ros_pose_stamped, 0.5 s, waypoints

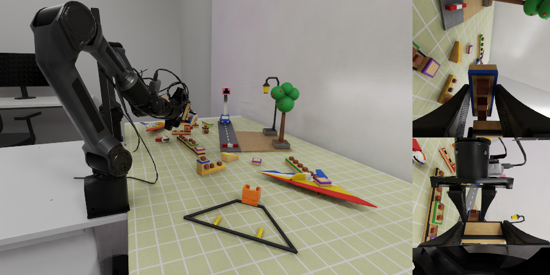R 251 -48 178, 65 73 -23, 35 -2 94, 63. L 291 -7 142, 68 -67 -30, 37 -4 93, 31. Camera 32 -842 319, 35 89 -28, 93 -36 1
right_pose: {position: {x: 0.2506, y: -0.0476, z: 0.1778}, orientation: {x: 0.377, y: 0.686, z: 0.606, w: 0.139}}
right_gripper: {position: 0.0626}
left_pose: {position: {x: 0.2910, y: -0.0067, z: 0.1423}, orientation: {x: 0.703, y: 0.395, z: 0.162, w: 0.568}}
left_gripper: {position: 0.0306}

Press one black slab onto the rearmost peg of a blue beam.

right_pose: {position: {x: 0.2526, y: -0.0480, z: 0.1732}, orientation: {x: 0.373, y: 0.687, z: 0.610, w: 0.129}}
right_gripper: {position: 0.0217}
left_gripper: {position: 0.0000}
